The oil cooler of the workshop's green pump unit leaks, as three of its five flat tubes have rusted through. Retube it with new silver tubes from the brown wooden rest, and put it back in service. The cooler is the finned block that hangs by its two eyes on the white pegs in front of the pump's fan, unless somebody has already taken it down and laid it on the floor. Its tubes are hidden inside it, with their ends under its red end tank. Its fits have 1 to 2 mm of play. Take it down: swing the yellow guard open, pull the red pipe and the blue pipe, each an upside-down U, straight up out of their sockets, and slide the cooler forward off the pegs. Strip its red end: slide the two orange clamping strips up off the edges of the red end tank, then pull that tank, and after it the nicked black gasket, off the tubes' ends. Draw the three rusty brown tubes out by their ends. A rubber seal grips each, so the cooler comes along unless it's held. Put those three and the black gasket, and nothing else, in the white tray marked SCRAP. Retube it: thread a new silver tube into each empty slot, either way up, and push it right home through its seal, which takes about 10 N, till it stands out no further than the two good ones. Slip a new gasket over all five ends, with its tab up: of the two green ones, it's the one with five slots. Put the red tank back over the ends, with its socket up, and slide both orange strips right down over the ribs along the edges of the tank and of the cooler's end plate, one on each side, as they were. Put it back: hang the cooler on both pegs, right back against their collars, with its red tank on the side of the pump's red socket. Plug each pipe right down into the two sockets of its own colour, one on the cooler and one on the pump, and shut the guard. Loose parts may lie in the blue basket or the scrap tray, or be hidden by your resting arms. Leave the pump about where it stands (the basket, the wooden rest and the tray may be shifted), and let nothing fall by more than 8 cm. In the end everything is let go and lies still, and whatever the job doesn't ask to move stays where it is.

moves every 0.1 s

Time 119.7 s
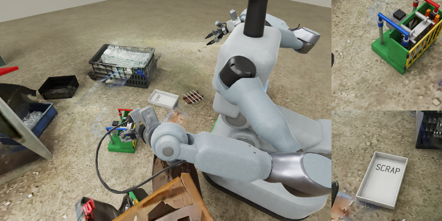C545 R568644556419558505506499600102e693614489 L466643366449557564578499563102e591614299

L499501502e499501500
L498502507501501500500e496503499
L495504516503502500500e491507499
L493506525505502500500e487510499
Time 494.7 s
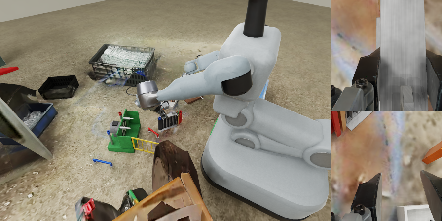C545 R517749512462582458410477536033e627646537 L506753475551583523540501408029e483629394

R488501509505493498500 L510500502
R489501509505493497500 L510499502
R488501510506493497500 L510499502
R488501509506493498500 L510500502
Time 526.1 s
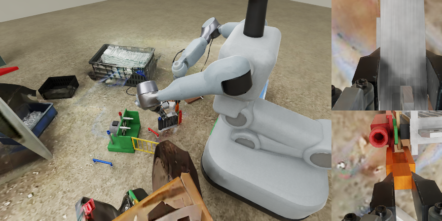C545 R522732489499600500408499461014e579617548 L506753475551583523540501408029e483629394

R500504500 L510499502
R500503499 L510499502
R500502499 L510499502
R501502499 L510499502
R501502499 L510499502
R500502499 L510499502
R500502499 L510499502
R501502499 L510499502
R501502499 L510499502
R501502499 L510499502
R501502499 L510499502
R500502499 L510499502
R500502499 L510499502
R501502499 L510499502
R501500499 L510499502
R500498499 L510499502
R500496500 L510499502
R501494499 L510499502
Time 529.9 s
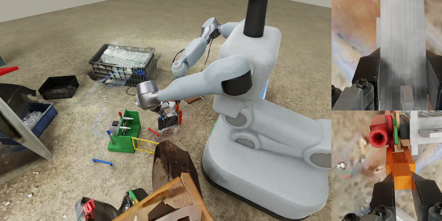C545 R522732488499600500408499462014e579617548 L506753475551583523540501408029e483629394

R501504500 L510499502
R500503499 L510499502
R501503499 L510499502
R501503499 L510499502
R501503499 L510499502
R501503499 L510499502
R501503499 L510499502
R501502499 L510499502
R501502499 L510499502
R501502499 L510499502
R501502499 L510499502
R501502499 L510499502
R501502500 L510499502
R501508499 L510499502
R502513499 L510499502
R502514499 L510499502
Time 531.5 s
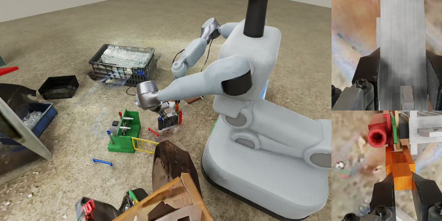C545 R521732489499600500408499461014e578618548 L506753475551583523540501408029e483629394

R504518498 L510499502
R505521498 L510499502
R505524497 L510499502
R505527497 L510499502
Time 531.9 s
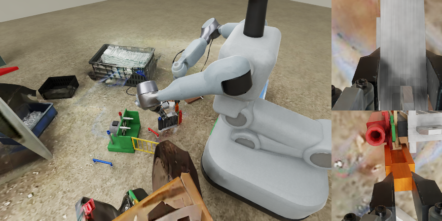C545 R521733489498600500408499461014e579618548 L506753475551583523540501408029e483629394

R506527497 L510499502
R506529496 L510499502
R506530494 L510499502
R506530493 L510499502
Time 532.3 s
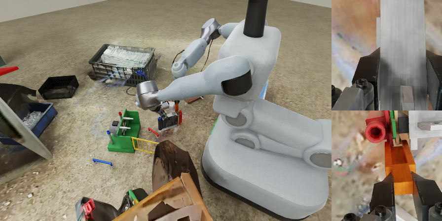C545 R520734490498600501408499462014e579618548 L506753475551583523540501408029e483629394

R506532492 L510499502
R506534492 L510499502
R506536492 L510499502
R506538492 L510499502
R506540492 L510499502
R506540492 L510499502
R506542492 L510499502
R506544492 L509499502
R506546492 L509499502
R506548492 L509499502
R506550492 L509499502
R506550491 L509499502
R506550491 L509499502
R506550491 L509499502
R506550491 L509499502
R506550491 L509499502
R506550491 L509499502
R506550491 L509499502
R506550491 L509499502
R506550491 L509499502
R506550491 L509499502
R506550491 L509499502
R506550491 L509499502
R506550491 L509499502
R500500500500500500490 L509499502
L509499502
R501496500 L509499502
R501496500 L509499502
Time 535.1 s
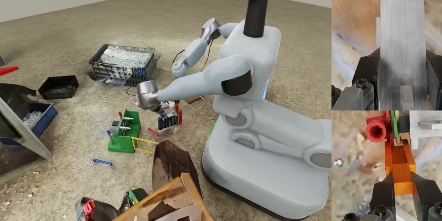C545 R521734491499600500408499462014e580618548 L507753475551583523539501408029e483629394

R500497500 L508499501
R498497500 L506499501
R498497500 L506499501
R498498500 L506499501
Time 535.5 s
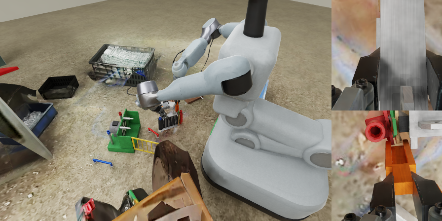C545 R521733491499600500408499461014e580618548 L507753475551583523539501408029e483629394

R498499500 L506499501
L506499501
R499495500 L506499501
R499491500 L506499501
R502492500505500502490 L506499501
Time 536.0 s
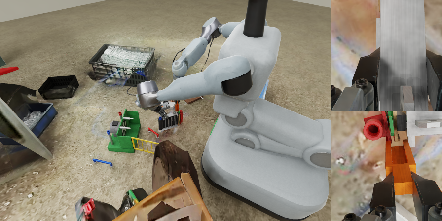C545 R521731491498600502407499462014e580617548 L508753475552583523539501408029e483629394

R504494500510500504490 L505499501
R510497498507498503490 L504499501
R516499500504498501490
R517500505503500500490
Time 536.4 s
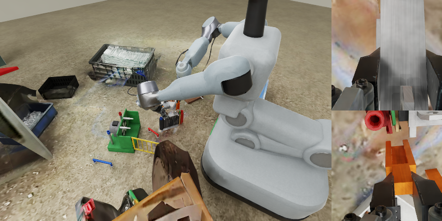C545 R524730492493599511408498461014e579616549 L509753475552582523539501408029e483629394

R517501504
R516501506
R516501506e517504505
R513501504e515506503
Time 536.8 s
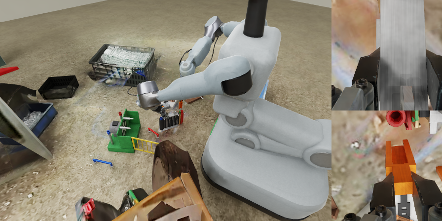C545 R529730494493599512408498461014e584616550 L509753475552582523539501408029e483629394

R514503497
R514504495
R515504495
R513505492
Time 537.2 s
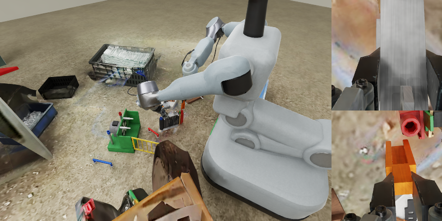C545 R533730493493599512408498461014e586617551 L509753475552582523539501408029e483629394

R509505488
R507504487e501513496
R504503492e503512497
R502502494
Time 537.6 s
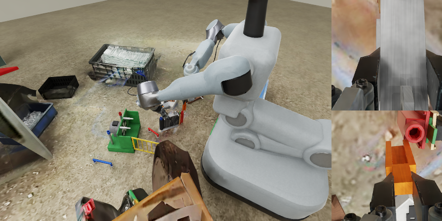C545 R535731490494599512408499461014e586620550 L509753475552582523538501408029e483629394

R499501496
R498501496
R497501495
R496501495
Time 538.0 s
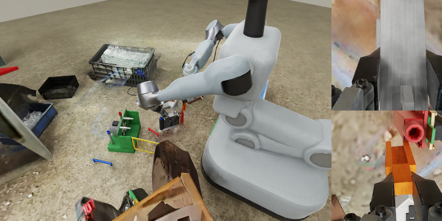C545 R534731489494599512408499462014e586621549 L509753475552582523538501408029e483629394

R497501495e501507498
R498501496e503507498
R503501499
R506500502
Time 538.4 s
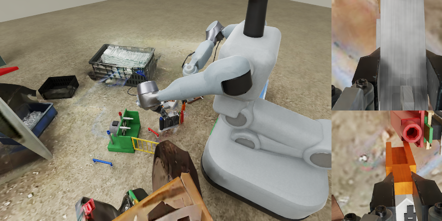C545 R534731489494599512408499462014e587622549 L509753475552582523538501408029e483629394

R503499507
R499499511
R495498514
R491498511
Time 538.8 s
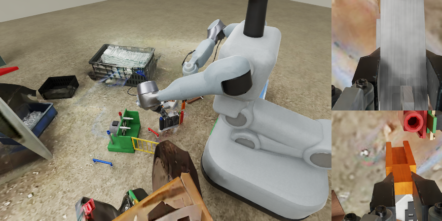C545 R533730493494599511408499461014e589620550 L509753475552582523538501408029e483629394

R490499506
R489500504
R493501502
R494501501
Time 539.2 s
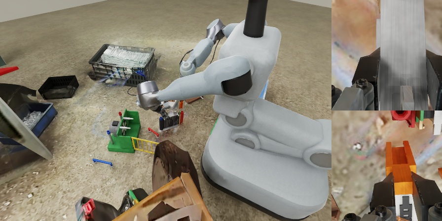C545 R529730494493599511408498461014e587620550 L509753475552582523539501408029e483629394

R494501498
R493500498
R494501498
R495501498
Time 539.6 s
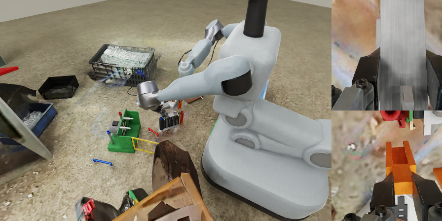C545 R527730493493599511408498461014e585621549 L509753475552582523539501408029e483629394

R496501498
R497501499
R497501500
R497501499
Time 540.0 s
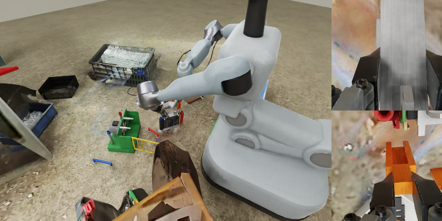C545 R525730492493599511408498461014e584621548 L509753475552582523539501408029e483629394

R496501499
R496501498
R496501499
R496501499
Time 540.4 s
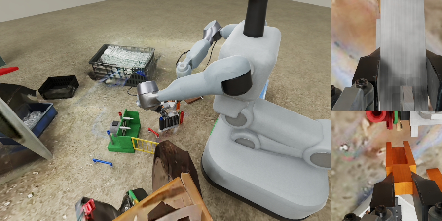C545 R523730492493599511408498461014e582622548 L509753475552582523539501408029e483629394

R496501499
R497501499
R498501499
R498502499
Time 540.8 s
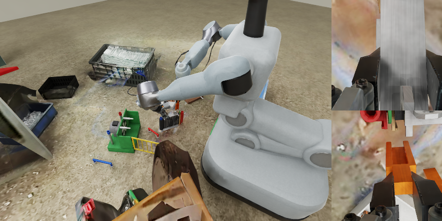C545 R522730491493599512408498461014e581622547 L509753475552582523539501408029e483629394

R498502499
hold
hold
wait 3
R507502502
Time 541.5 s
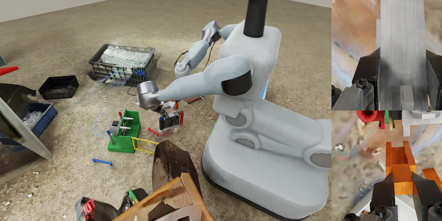C545 R521731491494599512408499461014e581622547 L509753475552582523539501408029e483629394

R512502504
R516503506
R516503505499500499490
R516503504
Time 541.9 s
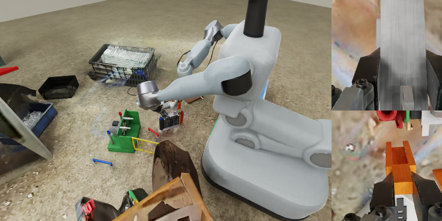C545 R526731493494599511408499461014e585621549 L509753475552582523539501408029e483629394

R516502504
R516502504500501499490
R515503505
R515503500
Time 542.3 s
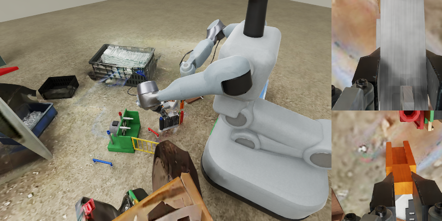C545 R531732495495599511407500462014e589621550 L509753475552582523539501408029e483629394

R516503496
R515503492499500499490
R512503495
R509502492
